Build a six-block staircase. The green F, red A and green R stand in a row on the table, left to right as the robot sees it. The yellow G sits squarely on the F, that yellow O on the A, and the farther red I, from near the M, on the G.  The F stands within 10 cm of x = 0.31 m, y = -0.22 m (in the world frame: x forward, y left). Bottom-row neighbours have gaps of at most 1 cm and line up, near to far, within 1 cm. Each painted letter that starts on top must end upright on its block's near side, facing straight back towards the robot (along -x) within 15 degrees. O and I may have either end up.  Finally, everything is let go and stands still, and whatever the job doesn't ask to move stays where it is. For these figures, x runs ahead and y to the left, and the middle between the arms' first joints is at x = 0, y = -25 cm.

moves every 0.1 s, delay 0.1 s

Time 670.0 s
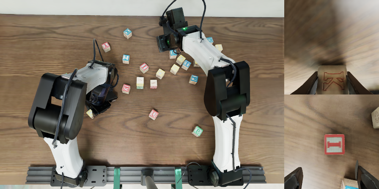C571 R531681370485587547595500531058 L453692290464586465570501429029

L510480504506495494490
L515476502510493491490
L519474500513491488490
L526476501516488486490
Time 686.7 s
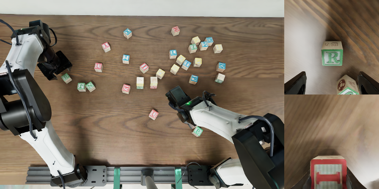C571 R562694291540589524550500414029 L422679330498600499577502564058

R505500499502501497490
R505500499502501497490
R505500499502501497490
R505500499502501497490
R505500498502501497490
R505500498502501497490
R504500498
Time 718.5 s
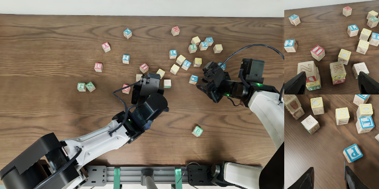C571 R561668316449574543566502575031 L512659313518545587598500479060

R484507515499482493500 L468496486500516500500
R486512513499481492494 L470497485499517500500
R487516512499481492494 L471498484499517500500
R489518511499482492500 L475499484499517500500
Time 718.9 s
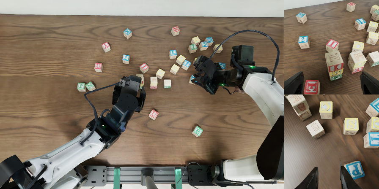C571 R556669321445578531551502586022 L497659311526546585596501471063

R490524509499480492500 L475500483499518500500
R491529508500478491500 L474500482499519500500
R493527504500481493500 L484498484500517499500
R494530502500480492494 L488497484501518499505
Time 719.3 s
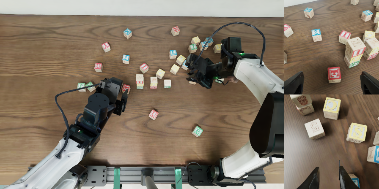C571 R552675325445582518533501594021 L483660308531548582593502463063

R494532502500479492494 L486499483500518499505
R495528501500483493500 L489499485501515499500
R492527499501485494500 L495498486502516498500
R490523500501488495500 L497501487501515498500
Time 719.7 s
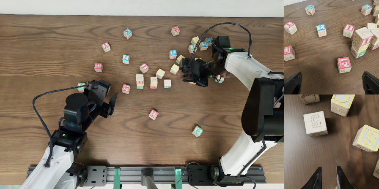C571 R550683326448585508516500599016 L474660306538549579590502456068

R489523501501489496500 L495502488500513498500
R492520500500491497500 L500500489501512498500
R493517499500494497500 L504498491502511498500
R492514499500496498500 L505499492501509498500
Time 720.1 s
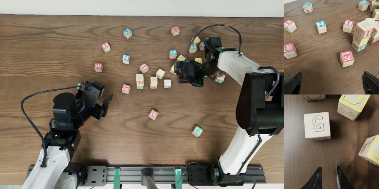C571 R547688326449586504507500600016 L470662305543549576587502450068

R491513497499497498500 L504500492500508498500
R492514496498498498500 L503501493500507497500
R493514496 L503500494500506497500
R494514496 L504500494500506497500
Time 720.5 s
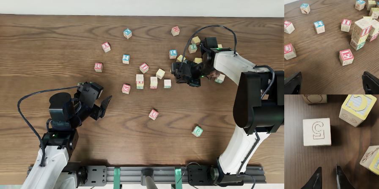C571 R544689327449586503503498600016 L469662304546549575585502447068

R496513496 L505499494501505498500
R497512496497501499500 L505499495500505498500
R499511496497501498500 L505499495500504498500
R499510496498501498500 L505498495500504497500
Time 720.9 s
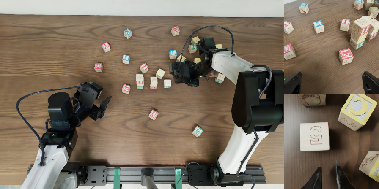C571 R543690327449586504503497600016 L469662304547549574584502445068

R499510496 L505498495500504497500
R499510495497501499500 L505498495500503497500
R500510494497501499500 L505498495500503498500
R500510494497501499500 L505498496500503498500
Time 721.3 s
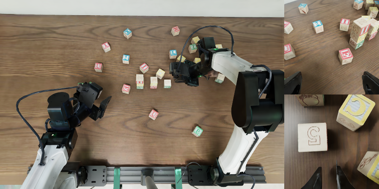C571 R543690328449586504503497600016 L469662304547548574584502445068

R499510494497501499500 L505498496500503498500
R500510494497501499500 L505498496500503498500
R500510494497501499500 L505498496500503498500
R499510493496500499500 L505498496500503498500
R499510493496500499500 L505498496500503498500
R500510494497501499500 L504498497501502498500
R499510495497501499500 L503498498
R499510494497500499500 L502498498
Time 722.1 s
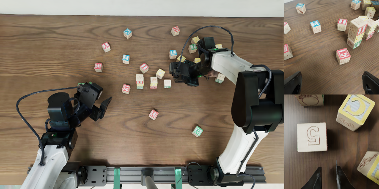C571 R543690328449586504503497600016 L470662303549548573583501444068

R499509494497500499500 L502498499
R500510494497500499500 L501497499
R500509494497500499500 L501498499
R499510494497500499500 L502498499
R499509494497500499500 L501498499
R500509494497500499500 L501498499
R500509494497500499500 L501498499
R499510494497500499500 L501498499
R499510494497500499500 L501498499
R500509494497500499500 L501497499
R500509494497500499500 L501497499
R499510494497500499500 L501498500
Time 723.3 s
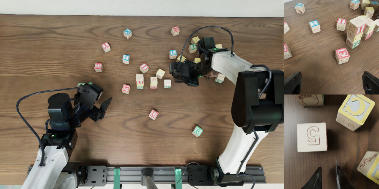C571 R543690328449586504503497600016 L470662303549548572582501443068

R499509494497500499500
R499510494497500499500
R498507493497501499500
R497504492498501499500
R494503491
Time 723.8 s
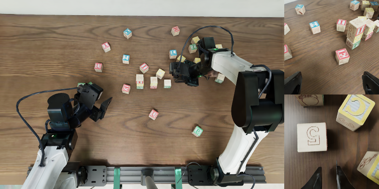C571 R543690328449586504503497600016 L470662303550548573582501443068

R492501490499501498500
R489501488
R487501486
R485499488
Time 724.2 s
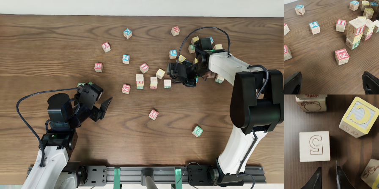C571 R540691327449586504502497600016 L470662303550547573582501443068

R484499489
R484499490
R484499490
R484499492
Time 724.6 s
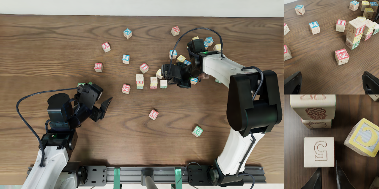C571 R534691326450586504502497600016 L470662303550547573582501443068

R484499494499502499500
R484500497
R484500499
R485503499
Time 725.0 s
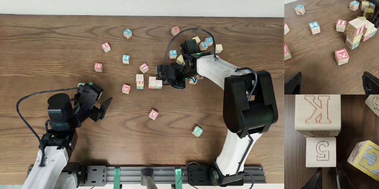C571 R528691325450586503502497600016 L470662303550547573582501443068

R486506500499502499500
R489506499
R491506499
R493507499
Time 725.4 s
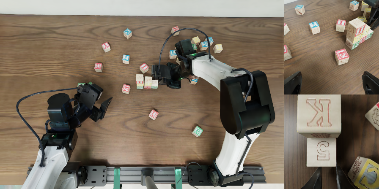C571 R524690325449586504502497600016 L470662303550547573582501443068

R495508499
R497509499
R498509498
R505501499499501499500
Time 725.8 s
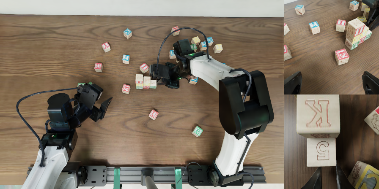C571 R523690325449586504503497600016 L470662303550547573582501443068

R511494500501501500500
R518491496500501501500
R523487493499500502500
R526478492500500507505
R525472491502499512505
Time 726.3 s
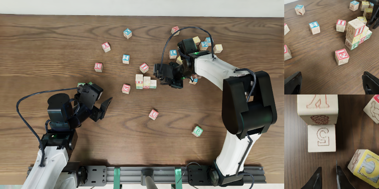C571 R528689325449586503505499600016 L470662303550547573582501443068

R522465489502498518512
R519462486502497523510
R516456489504496527514
R514450492506496529510
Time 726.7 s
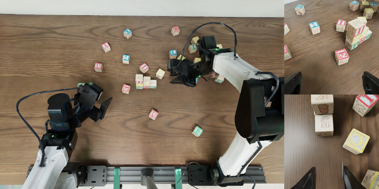C571 R537679324436577504507500600031 L470662303550547573582501443068

R511456493505496528513
R509460496505497528508
R503469496506496522507
R499480496505496517500
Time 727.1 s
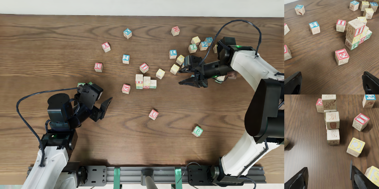C571 R542667321418558503506503600047 L470662303550547573582501443068

R497492496504497511500
R498498499502498507500
R500502499501500504500
R501503499
